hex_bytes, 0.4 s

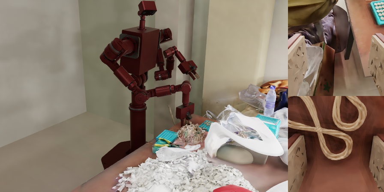R 276 848 1758, 1 100 0, -72 0 -69, 38. L 388 603 2060, 53 64 -56, -73 0 -69, 37. Base. Head -34 57. Camera 863, 0 34 94, 100 0 0

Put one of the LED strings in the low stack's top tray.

7FA7F58228077FC80A7FB800800800800800800822800800800800800
